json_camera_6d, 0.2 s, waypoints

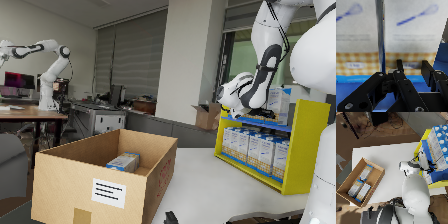R 538 23 935, 87 32 37, 35 11 -93, 33. Camera 359, 12 -99 -7
{"arm": {"position": [0.538, 0.023, 0.935], "rotation": [0.336, -0.942, 0.010, 0.349, 0.114, -0.930], "gripper": 0.033}}

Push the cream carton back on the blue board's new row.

{"arm": {"position": [0.561, 0.031, 0.952], "rotation": [0.314, -0.949, 0.010, 0.354, 0.107, -0.929], "gripper": 0.034}}
